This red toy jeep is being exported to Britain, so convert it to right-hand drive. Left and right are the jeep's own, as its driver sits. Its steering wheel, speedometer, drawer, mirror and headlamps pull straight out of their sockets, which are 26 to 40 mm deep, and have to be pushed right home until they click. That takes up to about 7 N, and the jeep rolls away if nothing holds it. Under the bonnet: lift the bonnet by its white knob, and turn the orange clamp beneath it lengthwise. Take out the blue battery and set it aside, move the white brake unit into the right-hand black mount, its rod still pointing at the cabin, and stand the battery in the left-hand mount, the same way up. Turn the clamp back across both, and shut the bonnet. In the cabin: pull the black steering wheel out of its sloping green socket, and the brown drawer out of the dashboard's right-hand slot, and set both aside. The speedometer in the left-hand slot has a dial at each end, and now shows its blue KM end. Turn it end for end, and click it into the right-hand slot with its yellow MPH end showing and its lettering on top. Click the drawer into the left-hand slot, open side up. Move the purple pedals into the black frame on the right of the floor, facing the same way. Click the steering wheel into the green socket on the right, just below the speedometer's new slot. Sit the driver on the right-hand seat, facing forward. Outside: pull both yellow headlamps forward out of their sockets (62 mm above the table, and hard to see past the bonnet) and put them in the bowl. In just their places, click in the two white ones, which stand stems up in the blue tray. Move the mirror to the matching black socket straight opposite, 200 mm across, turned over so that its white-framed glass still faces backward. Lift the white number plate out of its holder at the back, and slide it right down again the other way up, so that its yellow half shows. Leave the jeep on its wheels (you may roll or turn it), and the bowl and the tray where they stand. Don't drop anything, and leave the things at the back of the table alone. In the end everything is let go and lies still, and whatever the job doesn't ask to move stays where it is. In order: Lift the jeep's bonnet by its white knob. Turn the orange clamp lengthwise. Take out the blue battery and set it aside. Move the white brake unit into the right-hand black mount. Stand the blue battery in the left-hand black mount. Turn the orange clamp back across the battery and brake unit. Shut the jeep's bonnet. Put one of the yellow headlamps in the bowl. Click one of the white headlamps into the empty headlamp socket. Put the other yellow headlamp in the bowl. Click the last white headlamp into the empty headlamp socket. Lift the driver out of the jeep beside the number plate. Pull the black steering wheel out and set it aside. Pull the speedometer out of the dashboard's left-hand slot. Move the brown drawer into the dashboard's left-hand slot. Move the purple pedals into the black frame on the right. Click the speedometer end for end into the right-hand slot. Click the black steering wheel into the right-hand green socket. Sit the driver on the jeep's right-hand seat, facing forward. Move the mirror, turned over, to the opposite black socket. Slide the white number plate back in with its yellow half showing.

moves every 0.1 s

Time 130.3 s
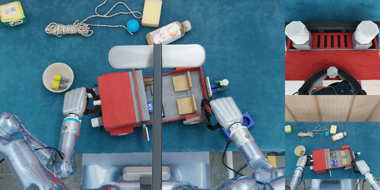C576 R557800305431571487472490595065e622713258 L462806318578562513484499599016e413729283

R513519468494502497490
R508512480496501498490
R506515482496502500490
R507521479496503500490
R510526473495504500490
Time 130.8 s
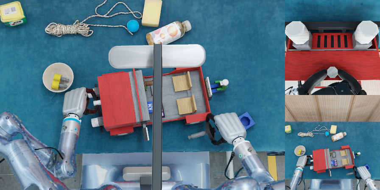C576 R562809293433572484475499597065e623717252 L462806318578562513484499599016e413729283

R506516483497502500490
R504517490498503504490
R502520494500504506490
R503521493500503505490
R501516495500502505490
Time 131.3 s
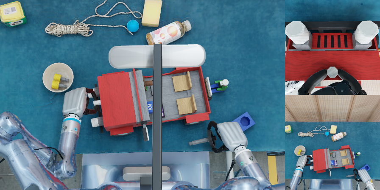C576 R565819288427567486481500598065e622726247 L462806318578562513484499599016e413729283

R502513496500502504490
R501508497
R500507498
R499507499
R499508499
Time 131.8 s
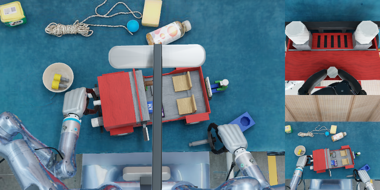C576 R566824287425565487483500599065e621730246 L462806318578562513484499599016e413729283

R499507499
R500507499
R499507499
R499504499
hold
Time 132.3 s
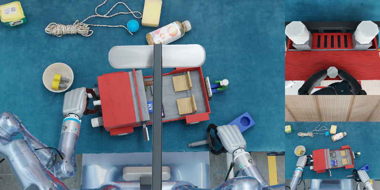C576 R566827287425565487483500599065e621733246 L462806318578562513484499599016e413729283

hold
hold
R500500500500500501520
R500500500500500501520
R501501500500500500516
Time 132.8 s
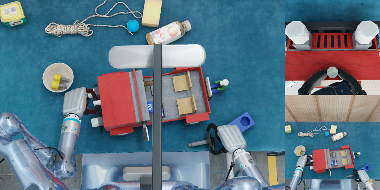C576 R566827287424564487483500599072e621732246 L462806318578562513484499599016e413729283

R500500500500500500506
hold
hold
hold
R511489500
R521478501499500501500
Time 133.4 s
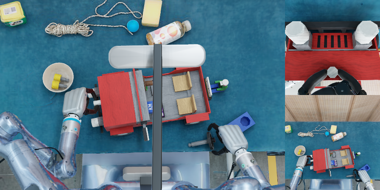C576 R568824287423563487483500599073e621730247 L462806318578562513484499599016e413729283

R507465504497498503500
R485456505496496505500
R473466510496496505496
R475481515497498502500
R473486517497498502500
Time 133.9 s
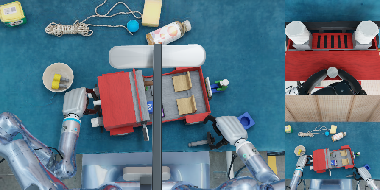C576 R560809291420557480479504598073e623716253 L462806318578562513484499599016e413729283

R472490519498499502500
R471495521
R468498520499499502500
R480499512
R481501512499500500492
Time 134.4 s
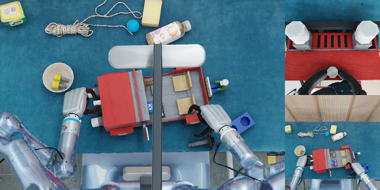C576 R547807300420555478477506597072e619719264 L462806318578562513484499599016e413729283

R475503517500500499492
R466500521
R480501513
R481501512501501499500
R476503517502502497500
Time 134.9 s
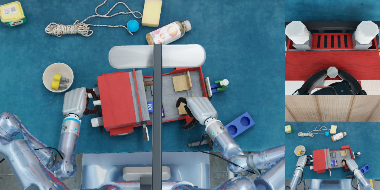C576 R536808306421557478477506597068e612725272 L462806318578562513484499599016e413729283

R469501518
R479501512501501499500
R484500509502502497500
R484499507502502497500
R483497506502502498500
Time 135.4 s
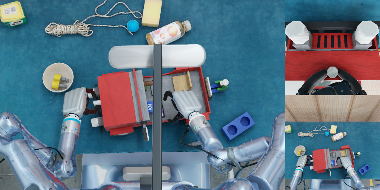C576 R524808313423561483480503598068e601733280 L462806318578562513484499599016e413729283

R487498505502502498500
R489498504
R492499504501501499500
R494499504
R493500503501501499500
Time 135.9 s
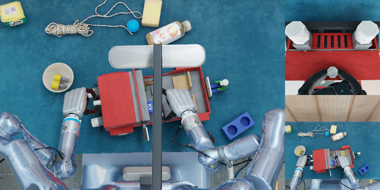C576 R520807314423562485482501598068e596737283 L462806318578562513484499599016e413729283

R493499504502501498500
R493499503
R496499502
hold
hold
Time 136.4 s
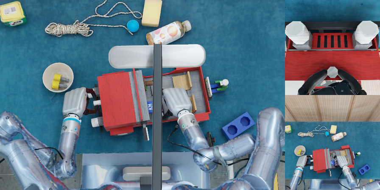C576 R517807315424564487483500599068e592739284 L462806318578562513484499599016e413729283

hold
R492501500
R483501498
R482500497
R488500498
R495500499500500500460
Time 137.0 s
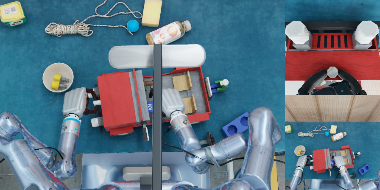C576 R512807314424564487483500599068e588742285 L462806318578562513484499599016e413729283

R498500499500500500460
R500500500500500500460
R500500500500500500466
R500499500500500500466
R500499500500500500466
R504500502
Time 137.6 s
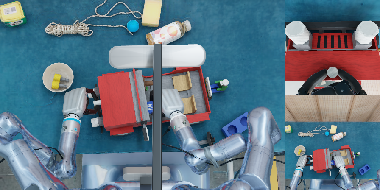C576 R511807314424564487483500599039e587742285 L462806318578562513484499599016e413729283

R509501503501501499490
R512501504
R513501505501502498490
R518500504500501499490
R523499503500500500490
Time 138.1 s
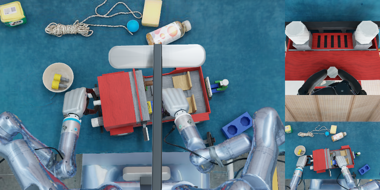C576 R516807315424564487483500599039e592738284 L462806318578562513484499599016e413729283

R526493505499497501490
R524488507499494502490
R516476509498488504490
R506467506497483506490
R491463499497480506490
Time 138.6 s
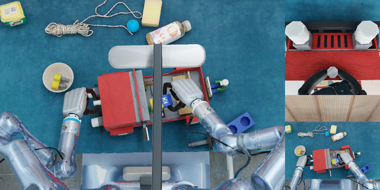C576 R523797318423557471466502594039e605717282 L462806318578562513484499599016e413729283

R481466490497480505490
R473476485498483504490
R471485485500487502490
R469489484500489501490
R478492488500493501490
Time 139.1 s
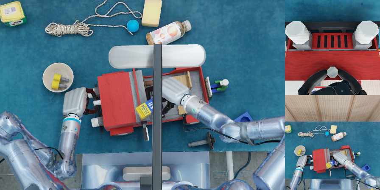C576 R511787312430553452445502583039e604706284 L462806318578562513484499599016e413729283

R477496489500494501490
R471499487500493500490
R465499484501491500490
R476500489501494500490
R476504493502493498490
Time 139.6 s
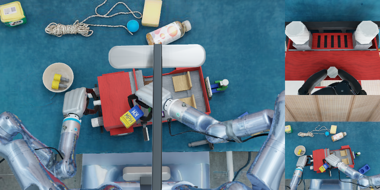C576 R497786305437553444434501575039e594707291 L462806318578562513484499599016e413729283

R471508495503492497490
R465508492503490498490
R477507494502493498490
R483509502503493497490
R485512508504492497490
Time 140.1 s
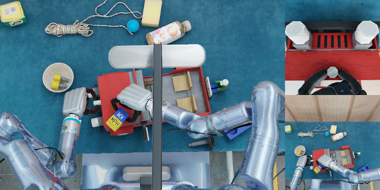C576 R485790305448560439424500565039e581708297 L462806318578562513484499599016e413729283

R486511508504492497490
R488508504503493497490
R490506504503495498490
R494507502501497499490
R498507500
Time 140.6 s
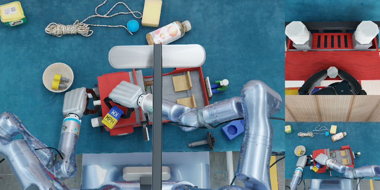C576 R480794307455564438419500558039e576710298 L462806318578562513484499599016e413729283

R499507499
R499507500
R500508500501499500490
R500508500
R500505499
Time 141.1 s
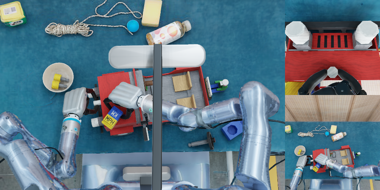C576 R480797307456564438418500558039e576713298 L462806318578562513484499599016e413729283

R501502500
hold
hold
R501501500499500500520
R501501500499500500520
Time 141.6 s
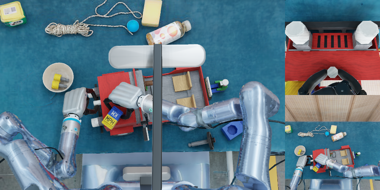C576 R480798307456564437418500558039e576714298 L462806318578562513484499599016e413729283

R501501500500500500516
R500500500500500500506
hold
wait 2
R504487504500503500500
R507473509499505501500
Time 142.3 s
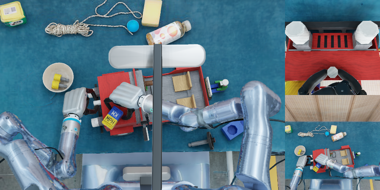C576 R481797307455564437419501558047e576712298 L462806318578562513484499599016e413729283

R515475520499512502500
R520484525499517503500
R525489525498519503500
R527488526497519504500
R517493517498511503500
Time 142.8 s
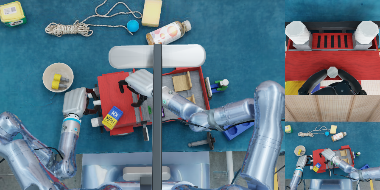C576 R491787319436558450438499579047e583705296 L462806317578562513484499599016e413729283

R517495517499511504496
R521494520498515506500
R527500525497518507495
R526505524497518508500
R523515522497516508495
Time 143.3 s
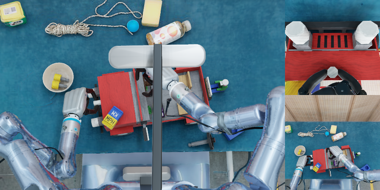C576 R501787328420549465459498591046e591710293 L462806317578562513484499599016e413729283

R518519518497514508500
R513517512498510506500
R508515508499507505500
R505514507499505504500
R504513505499504503500
